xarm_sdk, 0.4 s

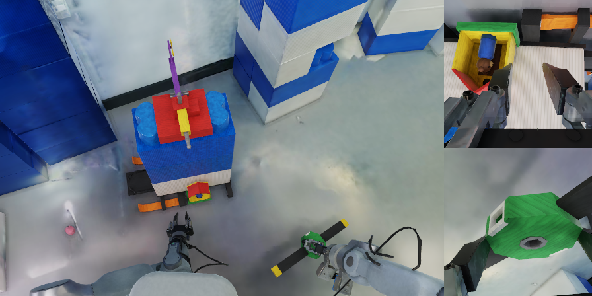R 283 -361 265, 33 21 -92, 20 94 29, 82. L 402 91 120, 78 3 -63, -14 98 -12, 30. Camera 52 -42 1570, 40 0 -92, 4 -100 2
right.set_servo_cartesian([282.5, -360.9, 265.1, 162.5, 15.8, 163.3])
right.set_gripper_position(686)
left.set_servo_cartesian([401.8, 91.0, 119.8, -169.4, 50.5, -163.8])
left.set_gripper_position(255)

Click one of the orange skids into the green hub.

right.set_servo_cartesian([290.1, -328.8, 286.6, 163.8, 15.2, 172.3])
right.set_gripper_position(586)
left.set_servo_cartesian([410.2, 144.4, 128.0, -166.5, 48.0, -162.1])
left.set_gripper_position(249)
